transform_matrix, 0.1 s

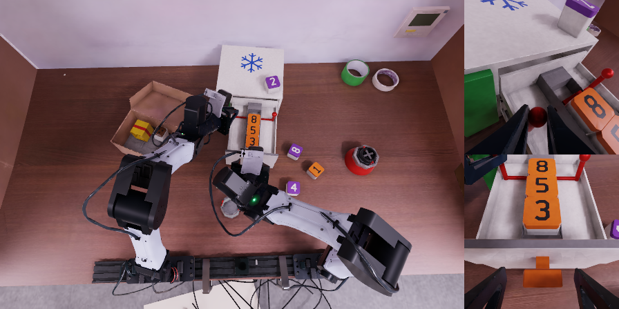R 299 -27 113, 78 -10 -62, -13 -99 1, 64. L 480 20 121, 60 -69 -41, -63 -72 29, 17. Camera 29 34 894, 36 -1 -93, -2 -100 0
right matrix: 0.613 -0.128 0.779 0.299 -0.075 -0.992 -0.104 -0.027 0.786 0.006 -0.618 0.113; gripper: 0.064
left matrix: 0.491 -0.634 0.597 0.480 -0.085 -0.717 -0.692 0.020 0.867 0.289 -0.406 0.121; gripper: 0.017

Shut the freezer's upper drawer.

right matrix: 0.613 -0.128 0.780 0.299 -0.075 -0.992 -0.104 -0.027 0.786 0.006 -0.618 0.113; gripper: 0.065
left matrix: 0.451 -0.681 0.576 0.473 -0.141 -0.692 -0.708 0.020 0.881 0.238 -0.408 0.121; gripper: 0.040
